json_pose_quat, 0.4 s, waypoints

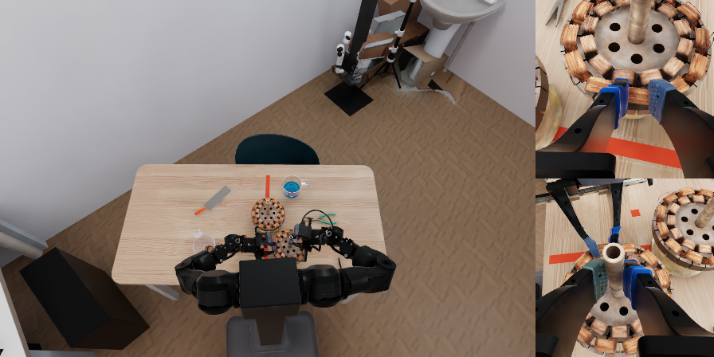R 225 -93 172, 20 79 -58, 97 -24 2, 14. L 221 -25 100, 8 -83 -55, -100 -9 1, 18. Camera -161 -8 1370, 48 -1 -88, -6 -100 -2
{"right": {"position": [0.225, -0.093, 0.172], "rotation": [0.277, -0.697, -0.553, -0.363], "gripper": 0.014}, "left": {"position": [0.221, -0.025, 0.100], "rotation": [0.322, 0.651, -0.591, 0.350], "gripper": 0.018}}

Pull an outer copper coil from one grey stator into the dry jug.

{"right": {"position": [0.219, -0.099, 0.160], "rotation": [0.268, -0.704, -0.560, -0.344], "gripper": 0.000}, "left": {"position": [0.221, -0.031, 0.108], "rotation": [0.335, 0.646, -0.585, 0.359], "gripper": 0.000}}
